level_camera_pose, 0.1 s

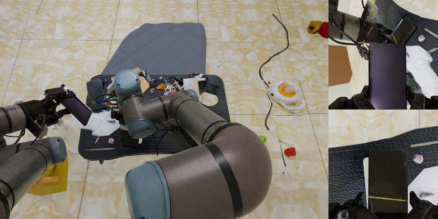R -108 935 427, -4 100 3, -99 -4 10, 88. L -304 779 429, 57 57 59, -40 82 -41, 71. Camera 967, 2 89 46, 100 -2 0
R473734357496600503401496510088 L424695357557557559460582459071

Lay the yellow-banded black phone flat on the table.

R473734357496600503401496510046 L424695357557557559460582459031
